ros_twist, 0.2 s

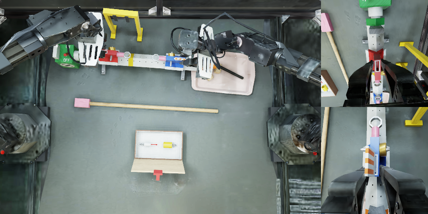R 231 -74 113, 3 60 -80, 100 -7 -2, 14. L 251 178 122, -2 2 -100, 100 -7 -2, 14. Camera -1 4 897, 10 -1 -99, 0 -100 1

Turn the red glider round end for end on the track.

right_twist: {linear: {x: 0.000, y: 0.000, z: 0.000}, angular: {x: 0.00, y: 0.00, z: 0.00}}
right_gripper: {position: 0.000}
left_twist: {linear: {x: -0.001, y: -0.034, z: 0.034}, angular: {x: 0.00, y: 0.00, z: -1.55}}
left_gripper: {position: 0.000}
